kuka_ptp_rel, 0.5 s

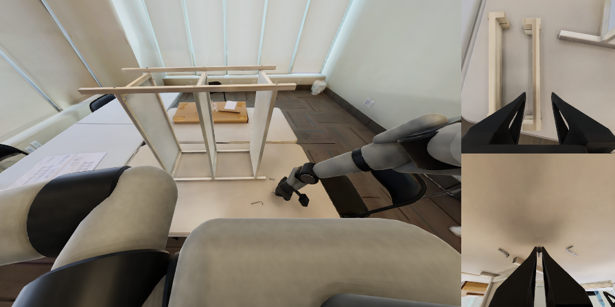R joints -65 36 -113 -80 -112 -15 3, 388 -181 49, 16 22 -96, -81 59 0, 8. L joints 2 96 -39 -91 88 1 -8, 330 561 70, 50 8 -86, 19 -98 1, 45. Torso joints 699. Base. Camera 65 60 678, 70 1 -71, 0 -100 0

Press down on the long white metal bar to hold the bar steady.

R: PTP_REL {A1 0.00, A2 0.10, A3 0.08, A4 0.00, A5 0.03, A6 0.00, A7 -0.20}
R: GRIP(0.0)
L: PTP_REL {A1 -0.59, A2 0.89, A3 -0.70, A4 -0.79, A5 0.68, A6 -0.15, A7 0.21}
L: GRIP(46.1)
